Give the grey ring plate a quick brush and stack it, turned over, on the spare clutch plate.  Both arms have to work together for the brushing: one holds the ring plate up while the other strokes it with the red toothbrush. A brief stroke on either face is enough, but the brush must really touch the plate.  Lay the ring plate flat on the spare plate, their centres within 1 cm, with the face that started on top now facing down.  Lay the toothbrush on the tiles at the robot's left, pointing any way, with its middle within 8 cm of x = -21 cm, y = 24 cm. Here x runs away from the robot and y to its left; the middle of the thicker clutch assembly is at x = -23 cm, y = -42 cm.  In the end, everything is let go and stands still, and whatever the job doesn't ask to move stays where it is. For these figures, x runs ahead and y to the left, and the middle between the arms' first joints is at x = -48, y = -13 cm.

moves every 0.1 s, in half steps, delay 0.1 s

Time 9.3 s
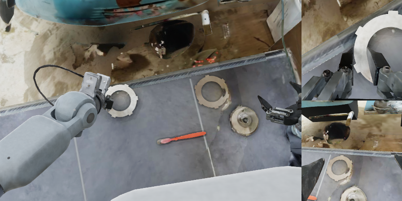C578 R580742313461558572591511541098e625652182 L467793319514593534595496469019e404680233

R489484489489500531494 L537440494497498476490
R496488496494500519500 L524454503500498482490
R497492494492502517494 L530456501500496482490
R487484491489502529495 L545448493497496474490e476472503
R493488493492500519500 L532458497498498482490e476470514
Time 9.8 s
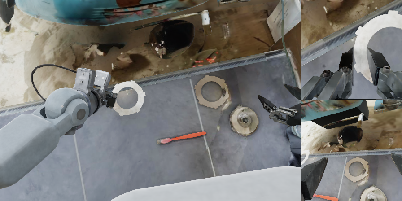C578 R577738311449553568586534538090e626651183 L475782317529590532594479473019e398674232

R496492496492500519493 L530460499500498484490
R487482493491500529494 L549452493497496474490
R494490497494500519495 L535464494498498480490
R494490497492500519493 L533464495498496482490
R485482494489502529494 L547456489497494476490e486482503
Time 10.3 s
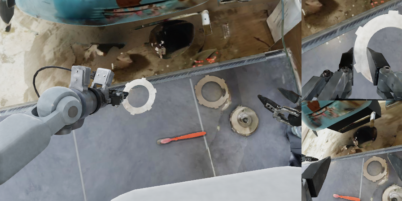C578 R574735309439546564577553535082e627652184 L483773316544585530590463476019e394670232

R492490497494502519500 L537466494498496482490e487482509
R492492495494500519493 L535468494498498482490
R483484492491500529494 L551458491497496474490
R488492495492500519500 L537468494498498482490
R488492495492500519493 L539468492498498482490
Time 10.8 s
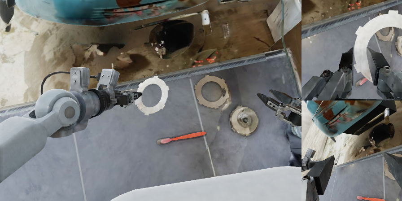C578 R571731308430536561563571530072e627654186 L494764313558576530582446481019e393668232

R483484494489500531494 L551458491497494474490
R488492497494500521500 L539470492498496482490
R490494497494500519494 L539472490498496482490
R483484494489500529494 L553460492497496474490e504504498
R488492495492502521500 L543470490496498479490e502502502
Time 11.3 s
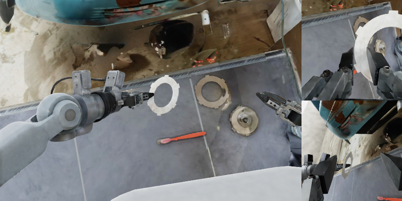C578 R567727306423525559546585525064e627656188 L503757311569566530571432486019e393669230

R486494497494502521493 L543474490498498482490
R481486494491500529494e508506519 L557464492497494476490
R486492497492500519500e518496520 L545474491496496481490
R486496495492500519494 L545474491498498480490
R479488494489500529494 L555464494497496474490
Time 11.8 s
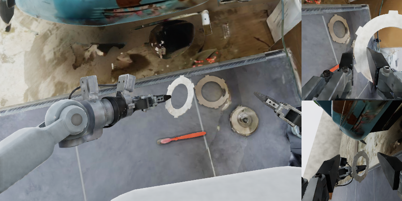C578 R563724305420513558528594518056e628658191 L514750309579554530559420490019e395671229

R484494496492500521500 L543476490496496481490
R486494499492500521493e515502526 L543478492496496481490
R480488498491500531494e517504532 L555468494497494474490
R483498494492498519500 L545478493498496480490e524528484
R484500496492500517493 L537486492498496484490e524526482
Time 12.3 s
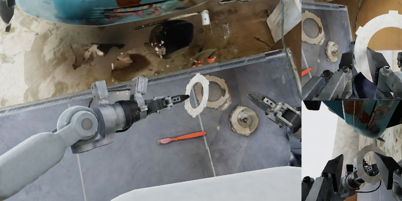C578 R559721304418499558506599510046e629660195 L527743306587539532543410494019e399676228

R486492499492502521494 L538482498498494482490
R482494498492500523500e513504528 L547478495496496479490
R490498499497500514500e525492535 L527488495497498488490
R490502499497498508494 L520494498499498490490
R490500497495500510494 L522494498499498490490
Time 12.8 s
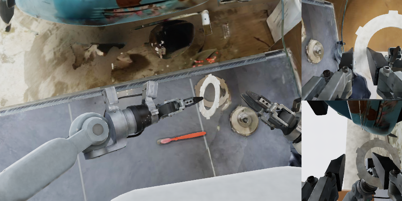C578 R556720304419490558491599505040e631661200 L535740305590528533531405497019e404681226

R492496499497500512500 L526494499497498490490
R492498499497500510500e513498526 L520496498499498492490
R494500501497500508500e519492530 L518496498499498492490
R492500499497498506500 L517498496499498494490
R494500499497500508500 L516496498499498494490
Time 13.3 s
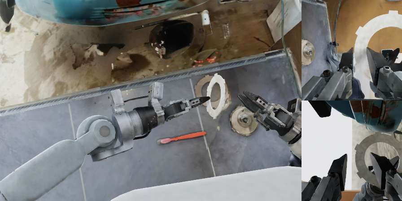C578 R554719304420485559483599502035e632662204 L539740305591523534525403499019e408684226

R496498502497500508500 L516494498499500492490
R496500500e512496521 L514496497499500494490
Re514492520 L508500497e509508493
L504498498
L502496502
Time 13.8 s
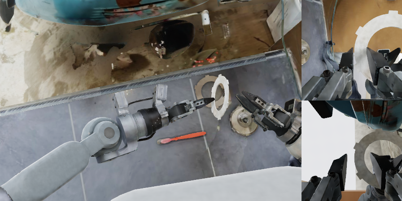C578 R553719304421483559480598501035e633662206 L542740304592520534521402500019e410685225

L500496504
L502496502
L502496502
L502496502
L502496502
L502496502
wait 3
R488498501
R478496502
R472496501
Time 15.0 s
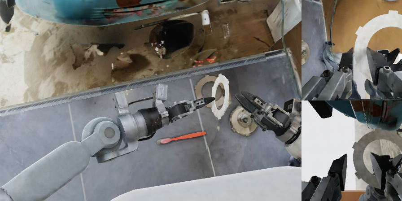C578 R552719304421483559480598501035e633662207 L542739304592519535521402500019e410686225

R478496502
R482496500e507498513
R484496500e508496515
R486498499
R488498499
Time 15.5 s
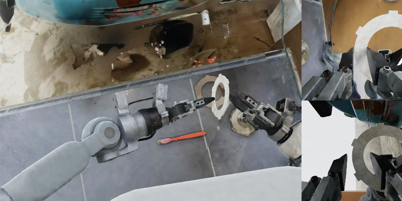C578 R548718304421483559479598501035e633662208 L542739304592519535521402500019e410686225

R488498501
R488496501
R492498499500500502466
R496498500500500502466e505498509
R498500500500500500477e505496509
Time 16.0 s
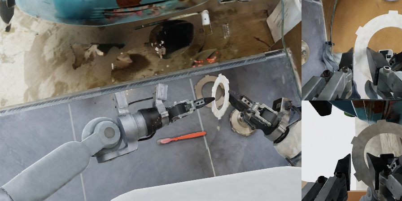C578 R546718304421482559479598501022e633663208 L542739304592520535521402500019e410686225

R498500498500500498482
R498500498500500500483
R498502498500500500483
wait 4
L500498500500500500517
L500498500500500500517
